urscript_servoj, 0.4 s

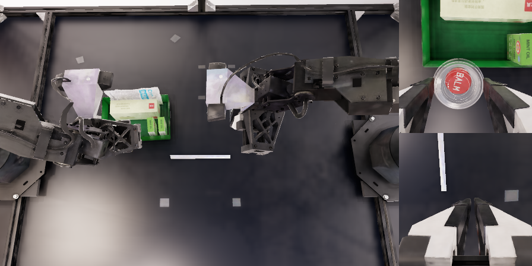R joints -8 -3 26 3 46 -8, 50 -70 135, 1 36 -93, 100 -3 0, 3. L joints -8 -7 36 21 66 -110, 32 189 106, 33 2 -94, 5 -100 0, 45. Camera -131 -4 693, 27 1 -96, 0 -100 -1
servoj([-0.1481, -0.0492, 0.4503, 0.0443, 0.8092, -0.1313]) # right
rq_move(244) # right
servoj([-0.1455, -0.1152, 0.6310, 0.3639, 1.1541, -1.9272]) # left
rq_move(66) # left

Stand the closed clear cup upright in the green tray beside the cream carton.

servoj([-0.1481, -0.0492, 0.4503, 0.0449, 0.8092, -0.1329]) # right
rq_move(246) # right
servoj([-0.1259, -0.0993, 0.6162, 0.3646, 1.1517, -1.9219]) # left
rq_move(81) # left
